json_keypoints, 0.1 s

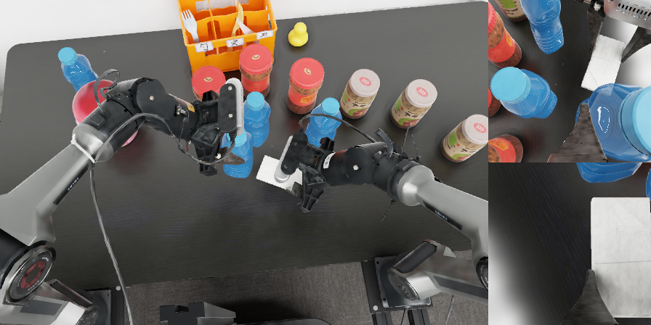R 202 -123 76, 21 39 -90, 89 -46 1, 49. L 243 -12 181, -6 -59 -80, -99 11 0, 53. Camera -46 -5 895, 34 -2 -94, -11 -99 -1
{"right": {"points": [177.0, -169.4, 183.6, 171.6, -107.2, 75.5, 232.6, -139.1, 76.0]}, "left": {"points": [251.2, 58.6, 277.2, 207.0, -8.2, 180.6, 279.8, -16.4, 180.8]}}

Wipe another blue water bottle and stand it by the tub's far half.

{"right": {"points": [142.3, -181.8, 192.1, 150.8, -119.1, 86.6, 196.0, -148.1, 86.7]}, "left": {"points": [266.2, 98.6, 281.3, 243.4, 24.8, 185.0, 301.6, 30.3, 184.7]}}
